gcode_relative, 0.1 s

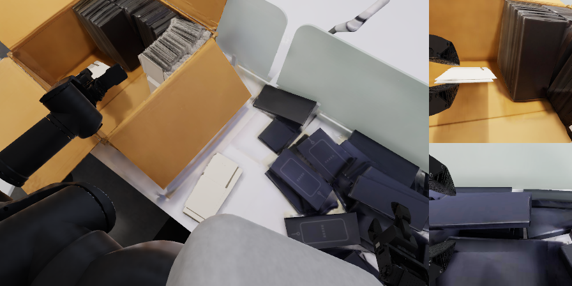R 480 -316 114, 74 6 -67, -67 -4 -74, 70. L 295 705 140, 41 65 -64, -11 -66 -74, 27. Camera 132 63 900, 27 20 -94, 59 -81 0

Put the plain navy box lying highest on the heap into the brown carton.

T1 G91 G1 X5.3 Y1.3 Z-5.9 A0.3 B0.0 C-0.2 S51.2
T2 G91 G1 X1.4 Y-1.5 Z-12.6 A-1.7 B1.4 C-0.3 S62.0
